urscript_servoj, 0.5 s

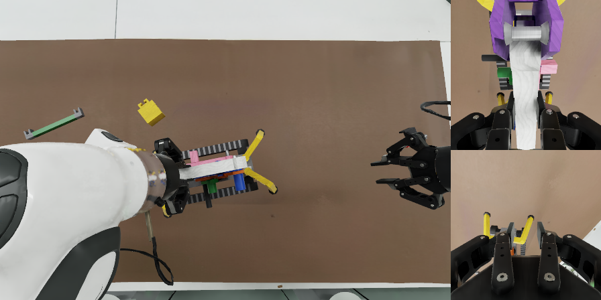R joints -3 -15 1 -123 21 105 69, 470 -329 262, -3 33 -94, -97 -24 -6, 35. L joints 4 -10 -39 -115 -16 118 -125, 469 80 265, 6 -22 -97, 98 19 2, 25. Camera 462 0 748, 11 0 -99, 0 -100 0
servoj([-0.0504, -0.2591, 0.0155, -2.1434, 0.3688, 1.8283, 1.2006]) # right
rq_move(152) # right
servoj([0.0768, -0.1692, -0.6747, -2.0050, -0.2813, 2.0538, -2.1782]) # left
rq_move(183) # left

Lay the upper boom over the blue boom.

servoj([0.0863, -0.1699, -0.6806, -1.9955, -0.2517, 2.0195, -2.1934]) # left
rq_move(255) # left
